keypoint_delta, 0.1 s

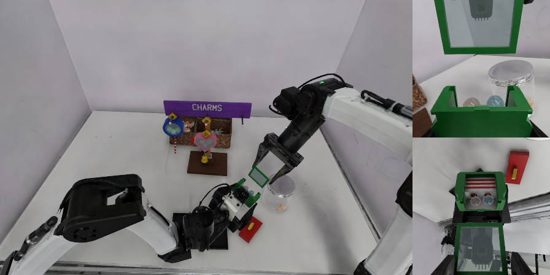R 161 473 399, -52 82 -23, 69 24 -69, 52. L 120 584 397, 70 -2 71, 69 25 -68, 74. Camera 691, 1 67 75, 100 -2 0

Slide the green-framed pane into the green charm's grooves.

R500507505505502493499496498 L500500500496499504504501496
